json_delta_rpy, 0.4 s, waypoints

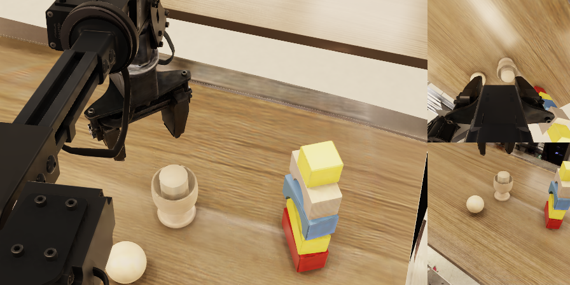R 328 66 132, -2 0 -100, 75 -66 -1, 49. Camera -3 -113 589, 59 19 -79, 31 -95 0

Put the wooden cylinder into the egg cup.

{"arm": {"position": {"x": -0.1, "y": 2.1, "z": 4.0}, "rotation": {"roll": -0.3, "pitch": -0.3, "yaw": 0.8}, "grip": 1.00}}
